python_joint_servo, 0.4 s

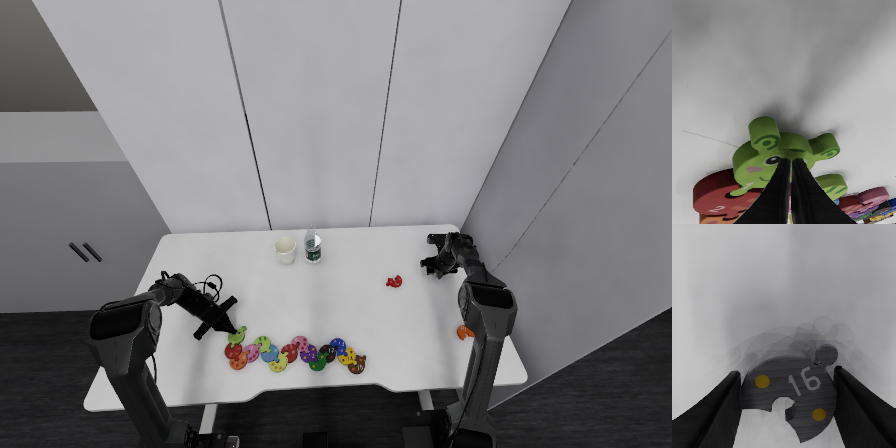R joints -12 130 -99 0 52 -10, 481 -408 35, 24 -1 -97, -5 -100 0, 49. L joints 13 117 -65 -31 65 -9, 303 268 27, -19 -51 -84, 67 -69 27, 0. Camera -81 -15 880, 69 -4 -72, -5 -100 1
right.servo_j([-0.205, 2.271, -1.724, -0.005, 0.912, -0.180])
right.gripper.move(0.049)
left.servo_j([0.225, 2.048, -1.133, -0.543, 1.135, -0.159])
left.gripper.move(0.000)

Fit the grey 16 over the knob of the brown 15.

right.servo_j([-0.194, 2.244, -1.691, -0.019, 0.902, -0.150])
right.gripper.move(0.038)
left.servo_j([0.221, 2.048, -1.125, -0.531, 1.121, -0.163])
